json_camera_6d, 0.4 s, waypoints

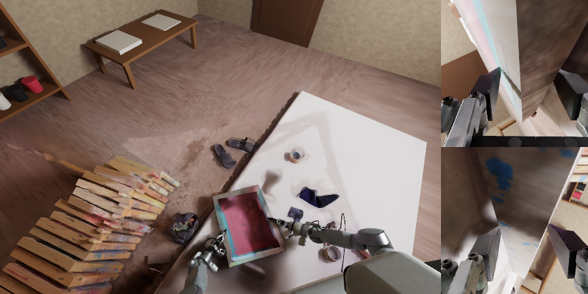R 337 486 1400, -80 -12 58, -49 -42 -77, 48. L 20 553 1352, 49 -39 78, -49 61 62, 50. Camera 1444, 0 -60 -80
{"right": {"position": [0.337, 0.486, 1.400], "rotation": [-0.338, 0.899, -0.278, -0.488, -0.420, -0.765], "gripper": 0.048}, "left": {"position": [0.020, 0.553, 1.352], "rotation": [0.719, 0.686, -0.114, -0.488, 0.615, 0.619], "gripper": 0.050}}

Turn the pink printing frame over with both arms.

{"right": {"position": [0.347, 0.483, 1.399], "rotation": [-0.335, 0.900, -0.279, -0.489, -0.419, -0.765], "gripper": 0.064}, "left": {"position": [0.010, 0.554, 1.349], "rotation": [0.719, 0.686, -0.114, -0.488, 0.615, 0.619], "gripper": 0.065}}
